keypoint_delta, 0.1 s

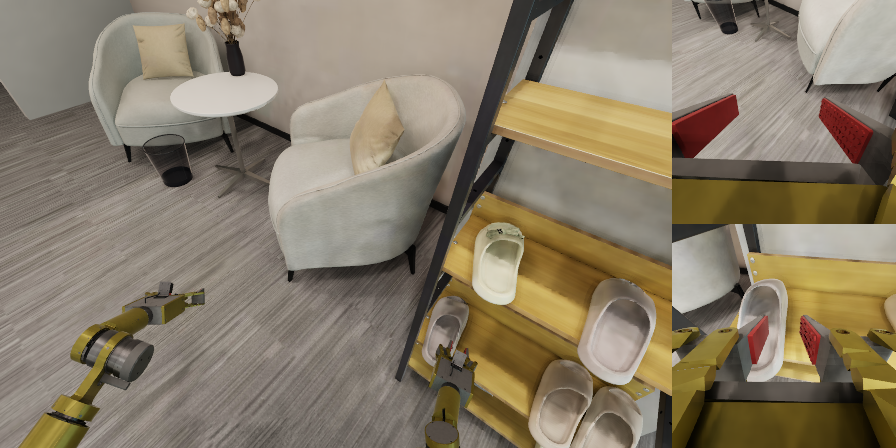R 352 899 402, 43 54 73, 86 0 -51, 36. L -413 760 502, 0 67 74, 100 -1 0, 83. Base. Camera 1300, 0 70 71, 100 0 0

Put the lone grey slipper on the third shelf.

R502503501496504499504504494 L500500500500500500500500500
